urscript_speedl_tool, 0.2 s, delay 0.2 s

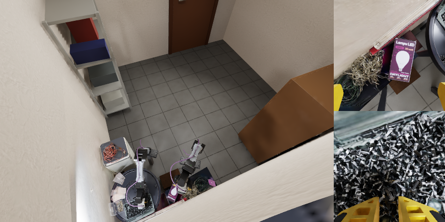R -207 1598 48, 7 86 -50, -100 4 -7, 15. L 118 1337 144, -11 89 -45, -97 0 25, 93. Camera 1635, 0 85 53, 100 0 0

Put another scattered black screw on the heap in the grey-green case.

speedl(in_tool([-0.001, 0.031, -0.058, 0.15, -0.40, -0.60]), a=5) # right
rq_move(214) # right
speedl(in_tool([0.000, 0.000, 0.000, 0.00, 0.00, 0.00]), a=5) # left
rq_move(0) # left
